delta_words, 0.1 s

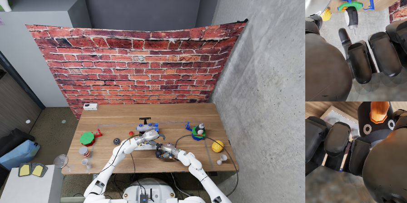R 47 1260 507, -33 94 -8, 25 1 -97, 50, tips -71 -134 230, -68 -201 231, -30 -140 134, -6 -137 140, 10 -146 127. L 68 1115 549, 58 81 2, 48 -36 80, 31, tips -60 150 218, -59 191 219, -28 154 120, -7 157 116, 12 162 110. Camera 1339, -1 76 65, 100 1 0

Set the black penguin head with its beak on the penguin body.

R right 40 up 14 away 38 cw 7 close 47i500500500m500500500l500500500 L right 16 up 9 away 2 tipaway 8 cw 1 tipleft 5 open 2t500500500i500499500m500500500
